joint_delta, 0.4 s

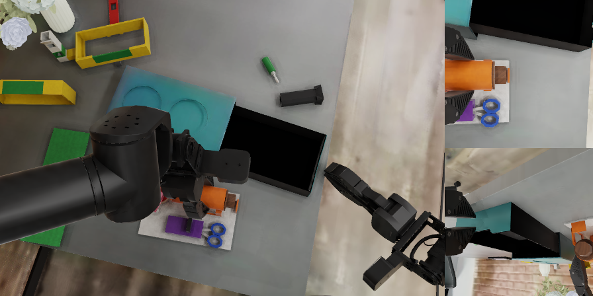R joints -10 -79 64 -125 36 19 -15, 402 -172 33, 77 54 -34, 28 19 94, 13. L joints 72 138 63 -117 42 46 -47, 380 95 62, -5 -17 -98, -96 29 0, 43. Camera 197 81 901, 31 -4 -95, -12 -99 0

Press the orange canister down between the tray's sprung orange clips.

R500500500500500500500499 L526507491515490490518488
